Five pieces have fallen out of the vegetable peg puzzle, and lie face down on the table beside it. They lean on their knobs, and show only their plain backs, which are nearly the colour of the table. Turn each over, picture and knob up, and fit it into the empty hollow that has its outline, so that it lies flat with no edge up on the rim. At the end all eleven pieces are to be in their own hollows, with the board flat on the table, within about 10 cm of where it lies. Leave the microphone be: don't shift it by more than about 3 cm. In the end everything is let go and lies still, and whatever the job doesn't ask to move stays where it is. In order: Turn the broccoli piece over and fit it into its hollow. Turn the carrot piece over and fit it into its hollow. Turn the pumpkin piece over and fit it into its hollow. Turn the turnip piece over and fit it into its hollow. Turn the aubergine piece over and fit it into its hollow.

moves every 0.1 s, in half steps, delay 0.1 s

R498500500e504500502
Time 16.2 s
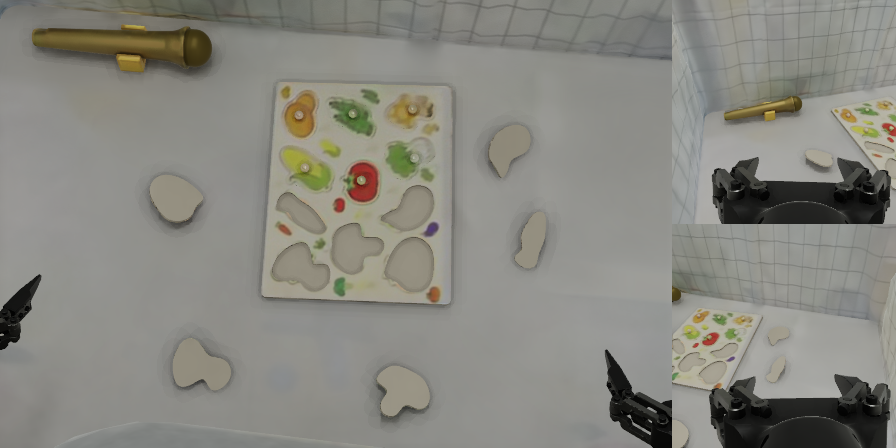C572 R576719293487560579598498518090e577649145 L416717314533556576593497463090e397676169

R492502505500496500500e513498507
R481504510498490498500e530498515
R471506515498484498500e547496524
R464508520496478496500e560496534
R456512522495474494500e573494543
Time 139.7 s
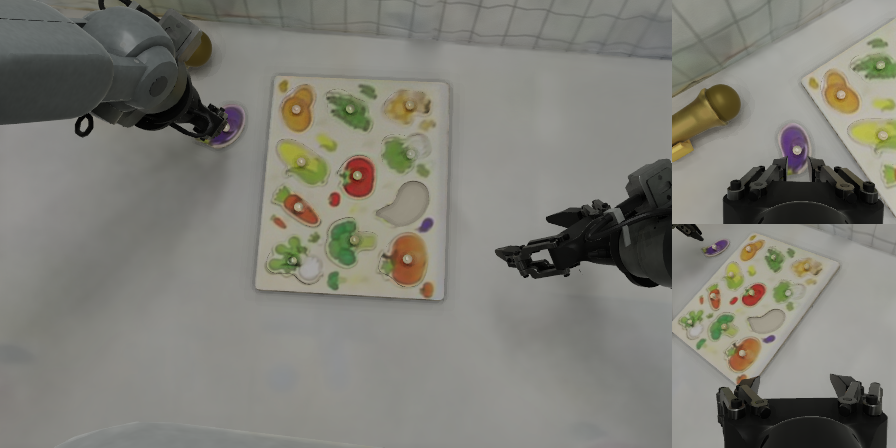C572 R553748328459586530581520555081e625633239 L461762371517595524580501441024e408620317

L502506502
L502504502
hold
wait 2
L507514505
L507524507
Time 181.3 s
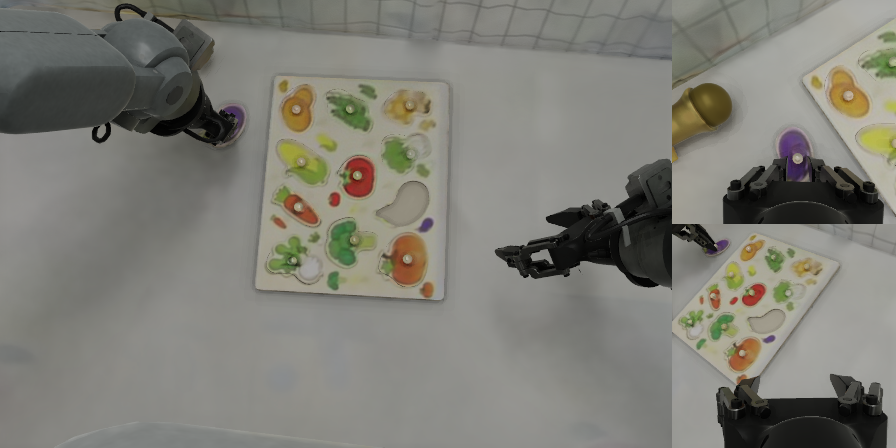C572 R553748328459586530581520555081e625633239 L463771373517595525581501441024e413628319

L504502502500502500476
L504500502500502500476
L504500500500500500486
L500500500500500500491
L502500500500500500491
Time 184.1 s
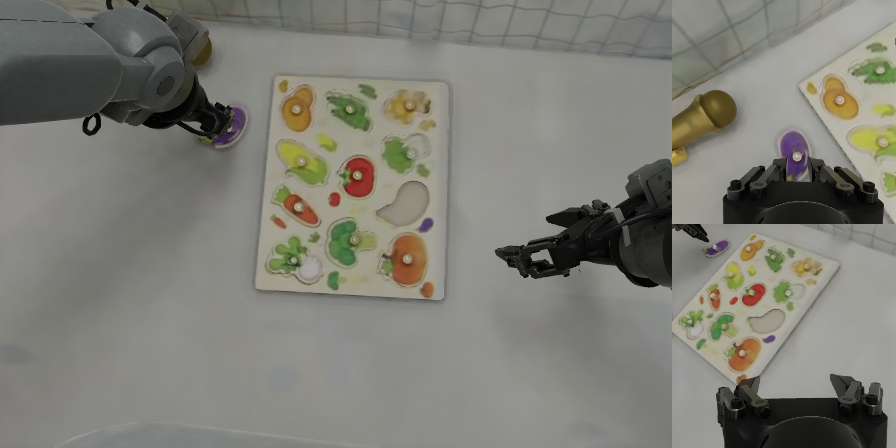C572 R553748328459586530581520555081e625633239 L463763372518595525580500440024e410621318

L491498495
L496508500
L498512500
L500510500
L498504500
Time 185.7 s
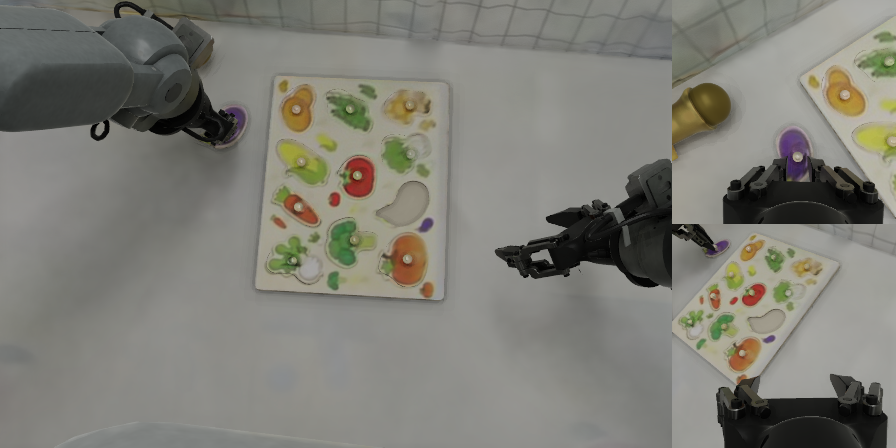C572 R553748328459586530581520555081e625633239 L463770372518596524580500440024e413627319

L504514504
L504510502
L504504500500500498476
L502500500500500498476
L500500500500500500486
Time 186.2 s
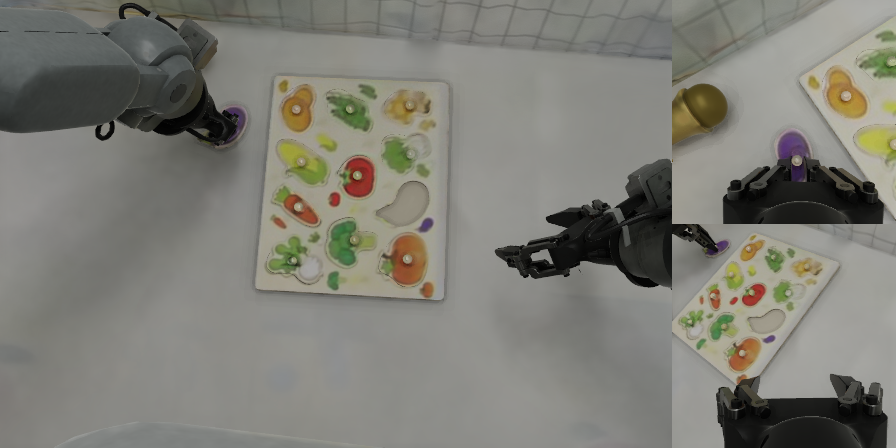C572 R553748328459586530581520555081e625633239 L464772373518596523580499440013e414628319

L500500500500500500491
L500500500500500500491
L500500500500500500491
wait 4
L513482493
L529464485
L554458479498502498491
L564464472
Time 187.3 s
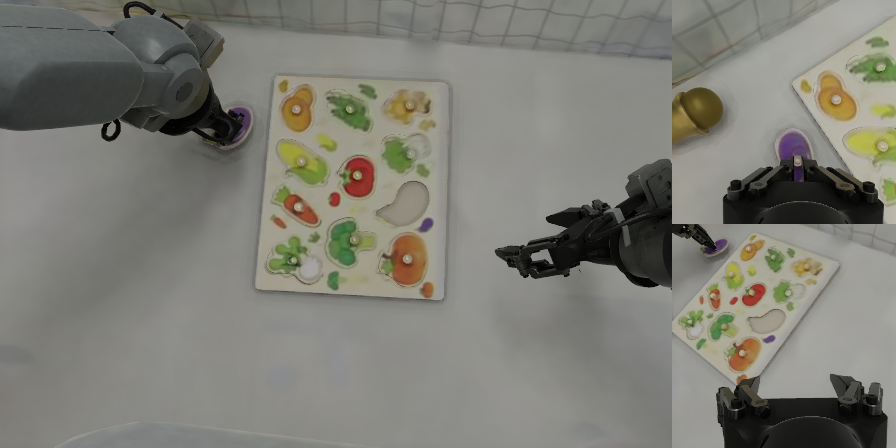C572 R553748328459586530581520555081e625633239 L467768371518596523581500441010e414626319

L567470469
L567474467498502500491
L569476467
L564480472498504500491e514504503
L561484470e512510503
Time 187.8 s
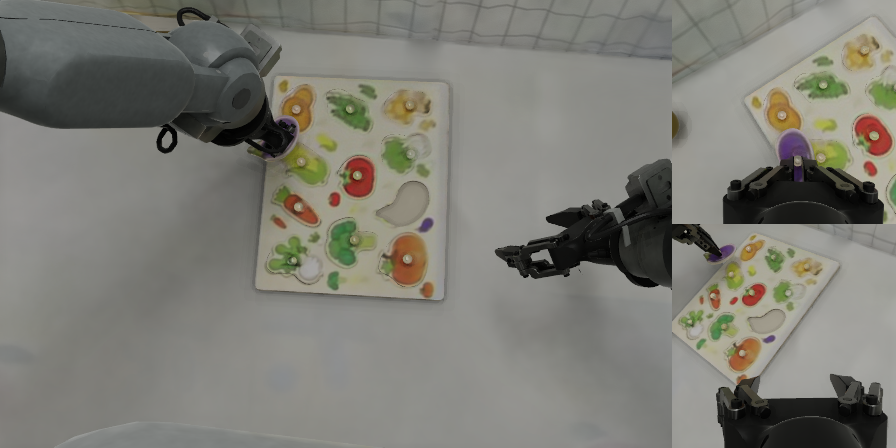C572 R553748328459586530581520555081e625633239 L483761364518596522580499440010e420622320

L565488470496502498491
L553492471
L552492477498502500491
L556494474496502502491
L567494467496506500491e526520503
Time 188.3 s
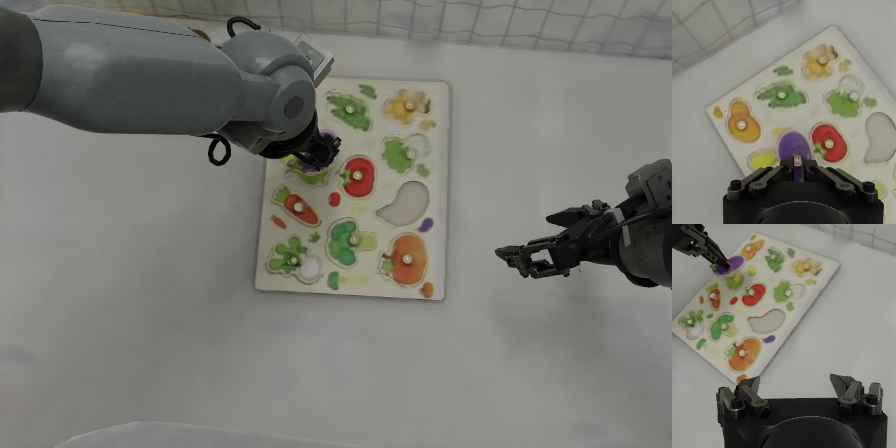C572 R553748328459586530581520555081e625633239 L496759357517597519579498439010e425623321

L560496474496504500491e518526502
L554500475496502498491
L554500479496504498491
L544504480
L542504482496502500491
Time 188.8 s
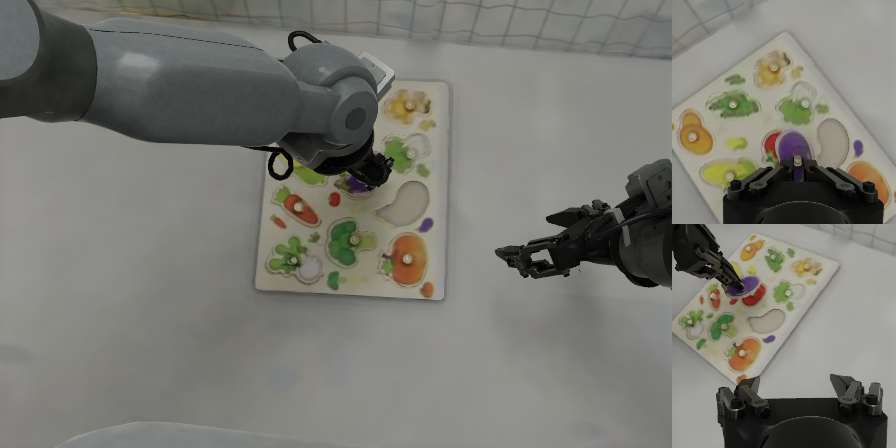C572 R553748328459586530581520555081e625633239 L510759350518597515577496436010e432628321

L538508482496502500491
L535508487496502500491e518528500
L529512487496502500491e512532499
L529512489496502500491
L525514492
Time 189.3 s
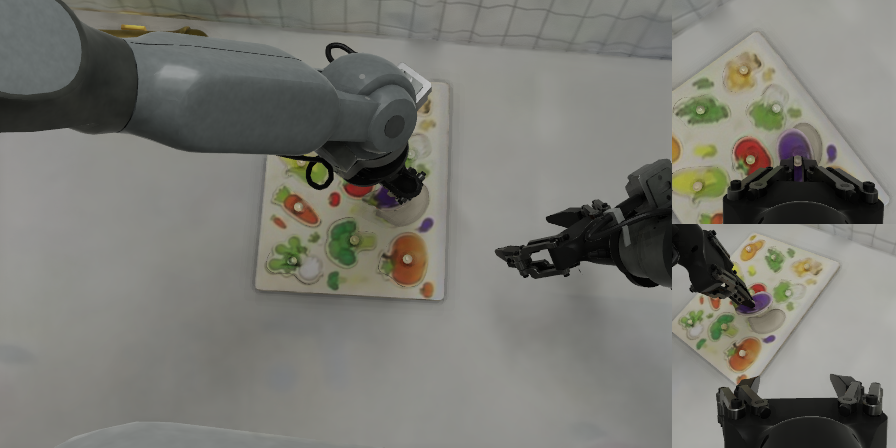C572 R553748328459586530581520555081e625633239 L518761346518598511575494434010e437633321

L522514494498502500491
L512510495
L508510497
L506512497e500518498
L508514497498502500491e502520498
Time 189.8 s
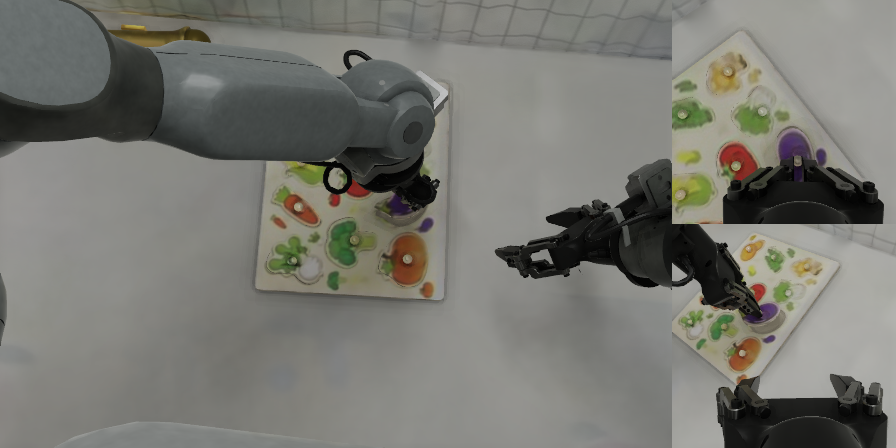C572 R553748328459586530581520555081e625633239 L522764345517598509574493433010e441636321

L506508497
L504506504
L506508499
L504512498
L502508500
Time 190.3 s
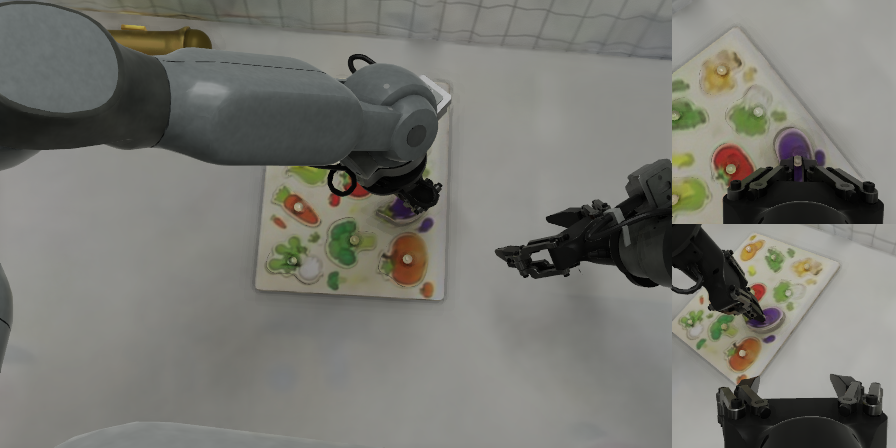C572 R553748328459586530581520555081e625633239 L523766344517598508574492433010e442639320

L500504500
hold
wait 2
L498510498500500500509
L498516498
L496520498
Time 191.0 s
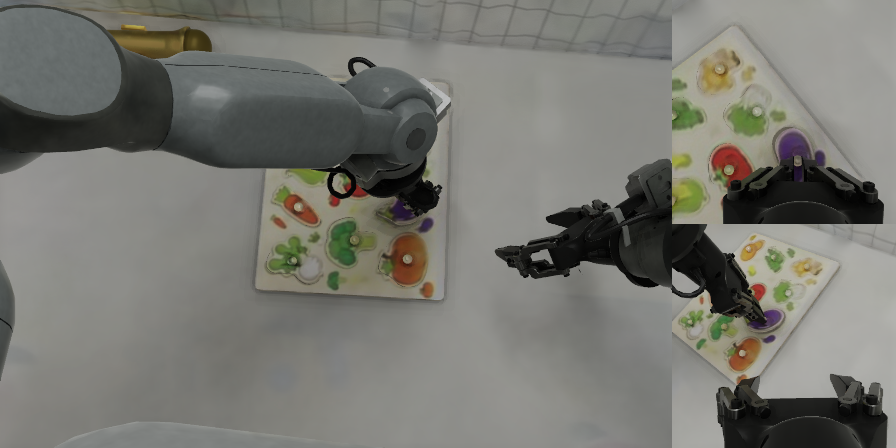C572 R553748328459586530581520555081e625633239 L523768344517598508574492433010e442640320

L498510500
L498506500
L500506502
L500504504
L500502504
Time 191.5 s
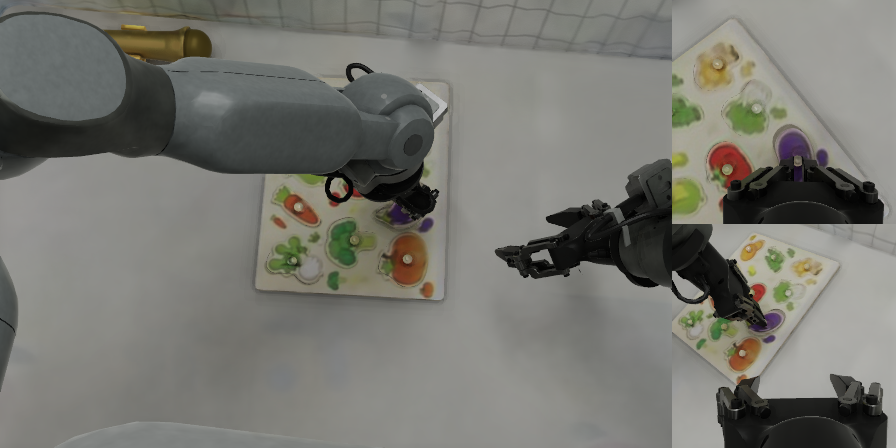C572 R553748328459586530581520555081e625633239 L522770344518598508574492433011e442641320

L501502506502500500500
L500502504504502500500
L500504502508500499500
L500504498510500499500e484512500
L498504498510500497500e478516500
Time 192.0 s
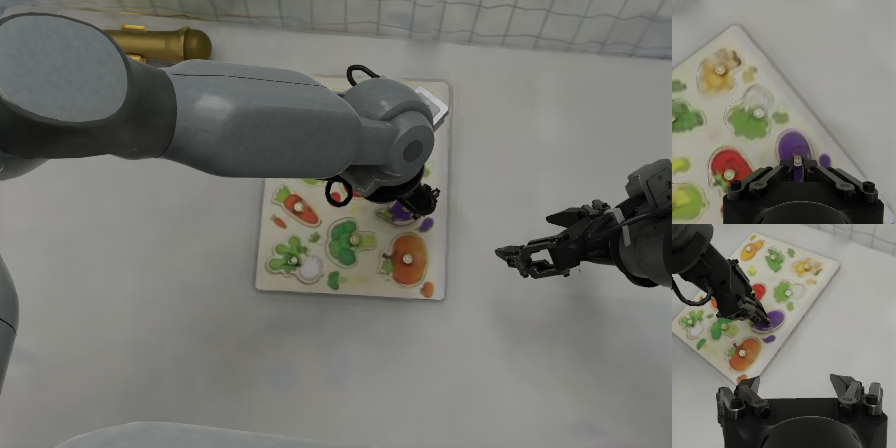C572 R553748328459586530581520555081e625633239 L523770346518598512574495433011e442642320

L502504498510500495500
L502504498512500497500
L502504498512500497500
L500504496506500499500
L498504496e490514499
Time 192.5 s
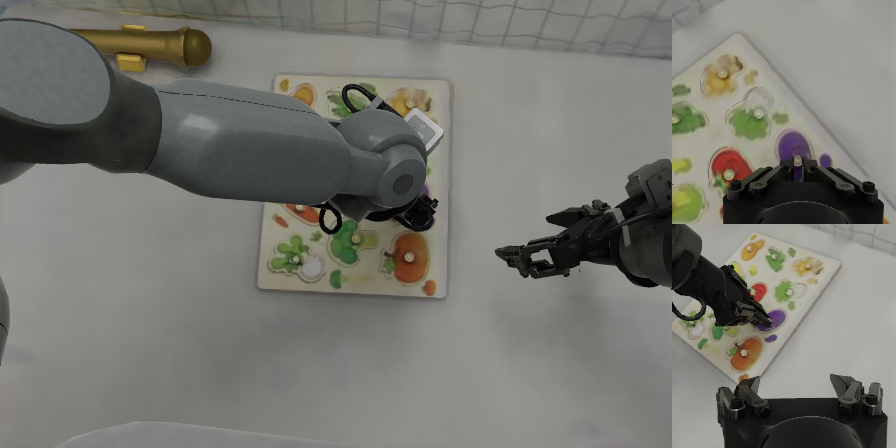C572 R553748328459586530581520555081e625633239 L523771346521595522574499432011e439644320

L498504496e490512499
L498502496
L498502498
hold
hold
